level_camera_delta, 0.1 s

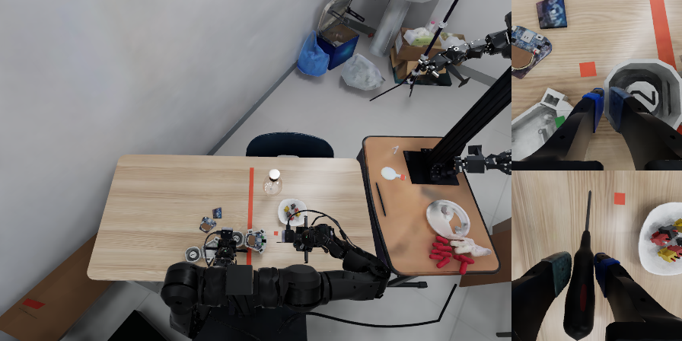R 157 1151 341, -34 92 17, 5 -17 98, 19. L -104 1232 378, 3 68 73, 100 2 -6, 4. Camera 1291, 0 87 49, 100 -1 0

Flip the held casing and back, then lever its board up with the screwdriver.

R500499502501501500481 L504514502493498498496
